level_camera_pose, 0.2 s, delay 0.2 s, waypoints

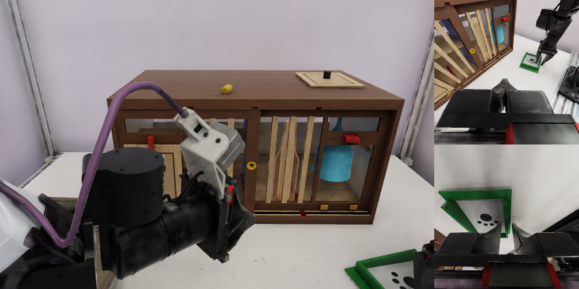R 330 403 318, -1 100 0, 25 0 -97, 26. L 42 260 344, 76 9 64, 65 1 -76, 0. Camera 425, 0 40 92, 100 0 0
R583601330499600500525500403026 L511565336576509564565501424000

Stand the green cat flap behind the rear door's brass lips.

R583597327500600501525501403028 L511565336576509565565501424000
